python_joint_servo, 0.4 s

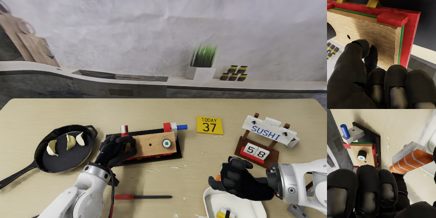R joints -76 -20 43 -104 -99 -20 -36, 366 -186 103, 25 4 -97, -40 -91 -14, 52, tips -55 -130 189, -37 -196 191, -26 -129 97, -21 -133 86, 2 -125 79. L joints 90 -71 -65 -82 47 -2 18, 501 87 80, 35 -83 -44, 93 34 11, 0, tips -21 143 196, -7 144 183, -20 121 110, -9 124 99, 0 121 84. Camera 163 -12 615, 70 1 -72, 0 -100 -1
right.servo_j([-1.326, -0.354, 0.748, -1.807, -1.721, -0.357, -0.624])
right.gripper.move(0.052)
right.move_thumb(-0.055, -0.130, 0.189)
right.move_index(-0.037, -0.196, 0.191)
right.move_middle(-0.026, -0.129, 0.097)
right.move_ring(-0.021, -0.133, 0.086)
right.move_little(0.002, -0.125, 0.079)
left.servo_j([1.577, -1.241, -1.138, -1.435, 0.818, -0.032, 0.306])
left.gripper.move(0.000)
left.move_thumb(-0.021, 0.143, 0.196)
left.move_index(-0.007, 0.144, 0.183)
left.move_middle(-0.020, 0.121, 0.110)
left.move_ring(-0.009, 0.124, 0.099)
left.move_little(0.000, 0.121, 0.084)

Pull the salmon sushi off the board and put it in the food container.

right.servo_j([-1.299, -0.312, 0.717, -1.763, -1.869, -0.396, -0.745])
right.gripper.move(0.008)
right.move_index(-0.038, -0.196, 0.191)
